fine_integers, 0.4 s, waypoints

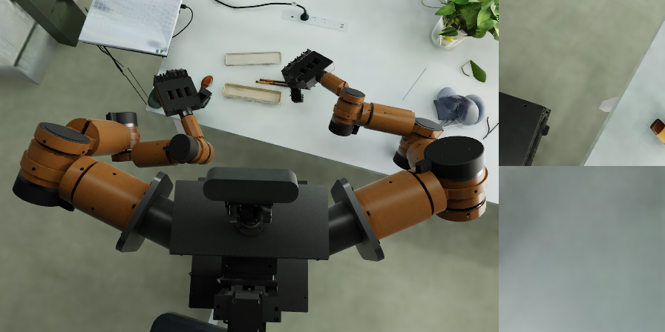R 462 -175 33, -40 -14 -91, -92 7 39, 75, tips -95 -68 154, -121 -143 146, -97 -161 142, -38 -91 42, -19 -109 35. L 413 271 79, 6 10 -99, 50 86 12, 84, tips -96 67 155, -126 153 153, -103 174 151, -37 91 42, -19 109 34. Camera -143 -5 1248, 24 1 -97, 3 -100 -1
46159,-17523,3330,18948,-19721,-2465,7494,-9485,-6839,15354,-12095,-14338,14643,-9655,-16129,14174,-3752,-9054,4209,-1899,-10898,3466,41278,27065,7902,8128,29967,1780,8394,-9586,6713,15474,-12580,15278,15324,-10302,17427,15054,-3721,9051,4154,-1891,10923,3381

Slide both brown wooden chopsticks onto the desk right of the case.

46155,-20087,3263,18929,-19723,-2450,7451,-9511,-6901,15306,-12076,-14305,14617,-9633,-16097,14168,-3785,-9082,4166,-1890,-10903,3506,41282,27039,7902,8142,29957,1773,8350,-9666,6802,15411,-12523,15215,15340,-10263,17382,15067,-3735,9075,4166,-1900,10941,3391
